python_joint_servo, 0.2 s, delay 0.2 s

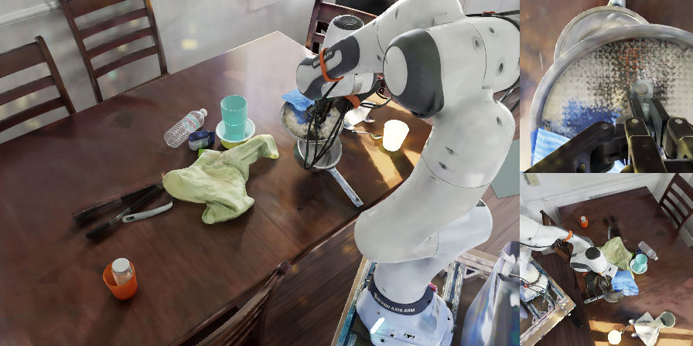R joints -53 -4 3 -142 2 150 -29, 332 -401 241, 13 -16 -98, 38 92 -10, 13. Camera 63 586 1060, 29 -63 -72, -90 -43 1
arm.servo_j([-0.929, -0.073, 0.050, -2.473, 0.034, 2.609, -0.506])
arm.gripper.move(0.013)

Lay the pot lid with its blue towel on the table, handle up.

arm.servo_j([-0.803, -0.411, 0.063, -2.826, 0.151, 2.631, -0.667])
arm.gripper.move(0.000)
